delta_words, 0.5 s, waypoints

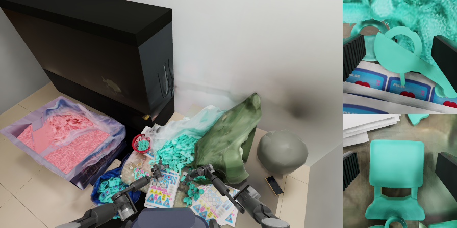R 56 1532 572, -32 93 20, 52 -1 86, 74. L -132 1525 687, 9 88 46, 100 -8 -4, 65. Camera 1548, -3 76 65, 100 3 0

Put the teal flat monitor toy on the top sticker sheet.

R right 0 L down 1 away 2 tipaway 0 open 1
